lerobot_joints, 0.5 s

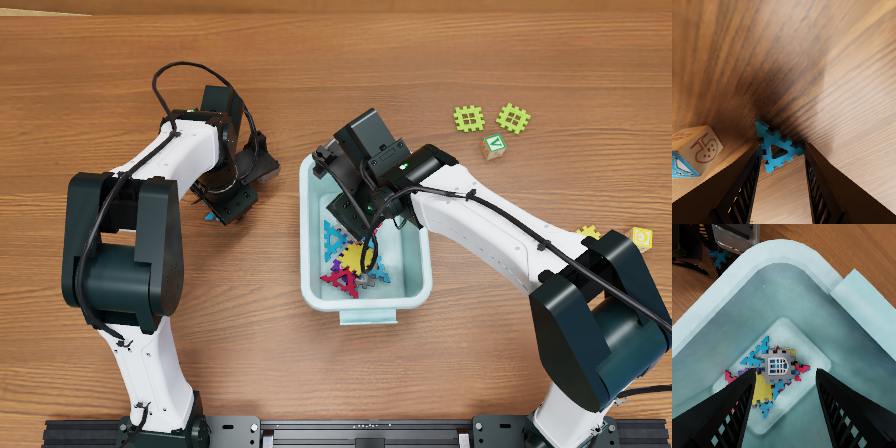R joints 37 106 75 -36 -3 -10, 339 10 95, 27 26 -93, 73 -69 2, 59. L joints -6 119 76 -49 -3 41, 362 218 15, -1 5 -100, -73 -68 -3, 42. Camera 13 33 896, 34 1 -94, 0 -100 -1
{"right_j1.pos": 37.0, "right_j2.pos": 106.3, "right_j3.pos": 74.6, "right_j4.pos": -36.3, "right_j5.pos": -3.2, "right_j6.pos": -9.9, "right_grip.pos": 60, "left_j1.pos": -5.6, "left_j2.pos": 119.0, "left_j3.pos": 76.4, "left_j4.pos": -48.5, "left_j5.pos": -3.3, "left_j6.pos": 40.6, "left_grip.pos": 43}

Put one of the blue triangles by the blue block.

{"right_j1.pos": 37.7, "right_j2.pos": 108.1, "right_j3.pos": 73.0, "right_j4.pos": -35.5, "right_j5.pos": -3.9, "right_j6.pos": -9.7, "right_grip.pos": 61, "left_j1.pos": -5.6, "left_j2.pos": 119.0, "left_j3.pos": 76.4, "left_j4.pos": -48.5, "left_j5.pos": -3.3, "left_j6.pos": 40.6, "left_grip.pos": 36}
